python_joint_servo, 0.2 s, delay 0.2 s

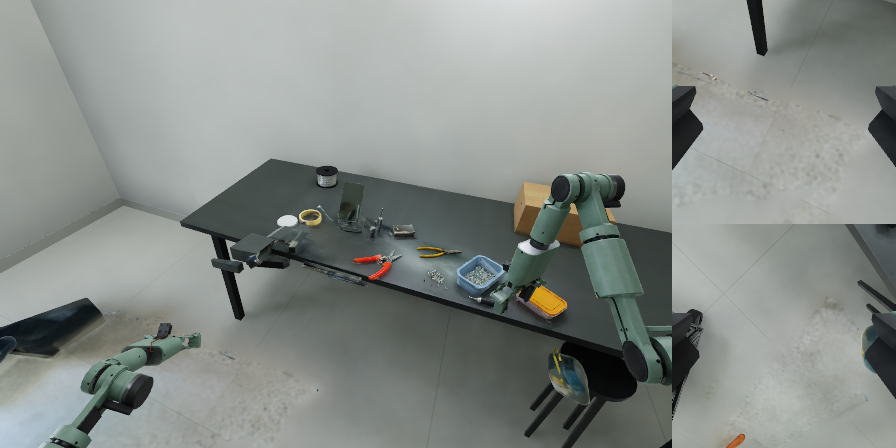R joints 141 -70 -79 -68 18 123 -25, 641 -435 134, -1 1 -100, 43 -90 -1, 75. L joints 80 99 -94 -83 11 43 -17, 670 449 -32, 74 0 -67, 0 -100 0, 75. Torso joints 597. Base. Camera 103 1 767, 82 0 -58, 0 -100 0
right.servo_j([2.462, -1.218, -1.378, -1.195, 0.306, 2.150, -0.430])
right.gripper.move(0.075)
left.servo_j([1.391, 1.725, -1.633, -1.440, 0.200, 0.757, -0.302])
left.gripper.move(0.075)
torso.move(0.597)
base.move(0.000, 0.000, 0.000)

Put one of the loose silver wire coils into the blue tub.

base.move(0.020, -0.003, 0.039)
